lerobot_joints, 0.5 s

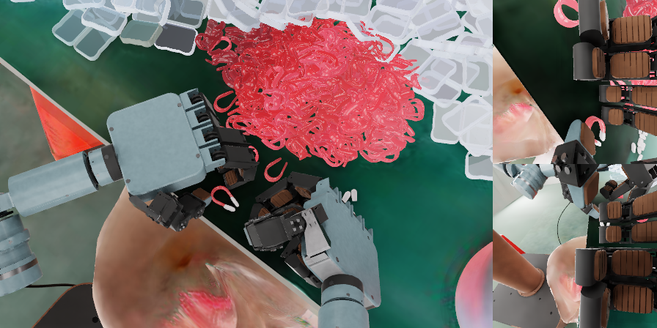R joints 134 -79 8 78 -9 -39 -63, 431 -47 60, -60 62 -51, -70 -9 71, 18, tips -71 -79 102, -71 -104 107, -49 -117 107, -14 -82 62, 5 -92 53. L joints -85 -115 -88 61 -123 -38 -25, 455 26 7, 4 -19 -98, 98 -18 7, 23, tips -70 81 101, -72 115 108, -48 121 106, -12 82 61, 8 92 52. Camera 287 -141 756, 27 20 -94, 62 -79 1
{"right_j1.pos": 133.9, "right_j2.pos": -79.2, "right_j3.pos": 8.2, "right_j4.pos": 78.0, "right_j5.pos": -9.4, "right_j6.pos": -39.2, "right_j7.pos": -62.8, "right_grip.pos": 12, "right_thumb_x.pos": -71.2, "right_thumb_y.pos": -79.1, "right_thumb_z.pos": 101.9, "right_index_x.pos": -71.1, "right_index_y.pos": -104.3, "right_index_z.pos": 107.2, "right_middle_x.pos": -49.4, "right_middle_y.pos": -117.0, "right_middle_z.pos": 106.9, "right_ring_x.pos": -14.2, "right_ring_y.pos": -81.9, "right_ring_z.pos": 62.2, "right_little_x.pos": 5.4, "right_little_y.pos": -92.0, "right_little_z.pos": 53.3, "left_j1.pos": -84.8, "left_j2.pos": -114.7, "left_j3.pos": -88.3, "left_j4.pos": 60.9, "left_j5.pos": -123.4, "left_j6.pos": -37.8, "left_j7.pos": -25.0, "left_grip.pos": 16, "left_thumb_x.pos": -69.7, "left_thumb_y.pos": 81.1, "left_thumb_z.pos": 100.9, "left_index_x.pos": -72.1, "left_index_y.pos": 114.9, "left_index_z.pos": 108.1, "left_middle_x.pos": -47.8, "left_middle_y.pos": 121.4, "left_middle_z.pos": 105.7, "left_ring_x.pos": -12.1, "left_ring_y.pos": 82.4, "left_ring_z.pos": 61.5, "left_little_x.pos": 8.2, "left_little_y.pos": 91.6, "left_little_z.pos": 52.5}

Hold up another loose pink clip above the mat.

{"right_j1.pos": 133.9, "right_j2.pos": -79.2, "right_j3.pos": 8.2, "right_j4.pos": 78.0, "right_j5.pos": -9.4, "right_j6.pos": -39.2, "right_j7.pos": -62.8, "right_grip.pos": 14, "right_thumb_x.pos": -70.9, "right_thumb_y.pos": -79.1, "right_thumb_z.pos": 101.8, "right_index_x.pos": -70.8, "right_index_y.pos": -103.7, "right_index_z.pos": 106.8, "right_middle_x.pos": -49.3, "right_middle_y.pos": -116.7, "right_middle_z.pos": 106.7, "right_ring_x.pos": -14.2, "right_ring_y.pos": -81.6, "right_ring_z.pos": 61.6, "right_little_x.pos": 5.4, "right_little_y.pos": -91.8, "right_little_z.pos": 52.8, "left_j1.pos": -83.7, "left_j2.pos": -112.9, "left_j3.pos": -82.4, "left_j4.pos": 67.9, "left_j5.pos": -123.2, "left_j6.pos": -30.8, "left_j7.pos": -29.4, "left_grip.pos": 20, "left_thumb_x.pos": -72.1, "left_thumb_y.pos": 80.3, "left_thumb_z.pos": 102.3, "left_index_x.pos": -71.9, "left_index_y.pos": 114.5, "left_index_z.pos": 108.0, "left_middle_x.pos": -49.7, "left_middle_y.pos": 126.9, "left_middle_z.pos": 108.0, "left_ring_x.pos": -12.0, "left_ring_y.pos": 82.3, "left_ring_z.pos": 61.0, "left_little_x.pos": 8.2, "left_little_y.pos": 91.7, "left_little_z.pos": 52.8}
